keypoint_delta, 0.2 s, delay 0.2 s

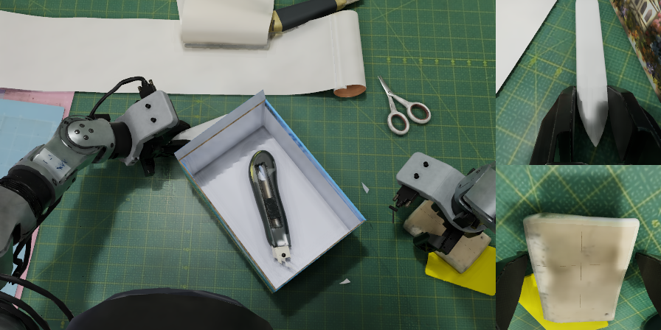R 269 681 117, 0 100 -1, 68 1 73, 81. L -91 686 247, 73 62 28, 36 -1 -93, 23. Camera 695, 0 96 28, 100 0 0

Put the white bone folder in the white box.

R500500500497500496503500503 L498479500497500511506500488
